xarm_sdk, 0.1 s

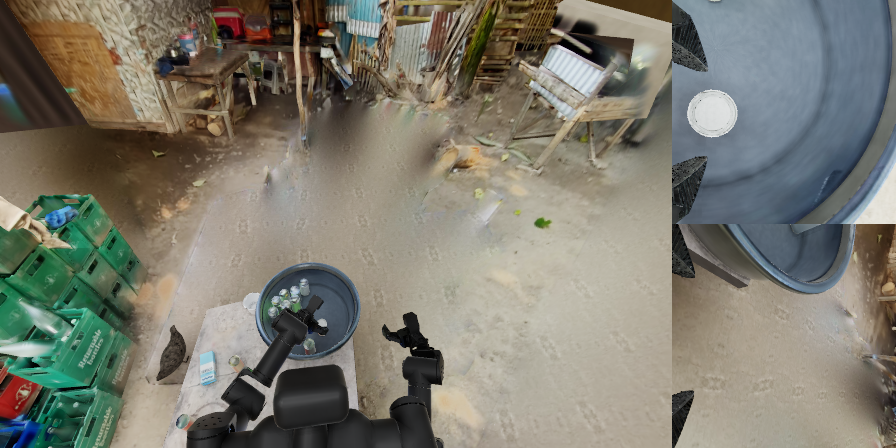R 481 -339 198, 78 21 -59, 26 -97 0, 95. L 528 -7 124, 36 -35 -87, -70 -71 0, 77. Camera -64 -55 1442, 68 -4 -73, -8 -100 -1
right.set_servo_cartesian([481.5, -339.4, 198.5, -179.7, -53.8, 14.6])
right.set_gripper_position(850)
left.set_servo_cartesian([528.0, -7.0, 123.8, -180.0, -30.0, -44.6])
left.set_gripper_position(690)

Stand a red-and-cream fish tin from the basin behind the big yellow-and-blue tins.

left.set_servo_cartesian([528.4, -7.4, 122.8, -179.9, -30.0, -44.8])
left.set_gripper_position(686)
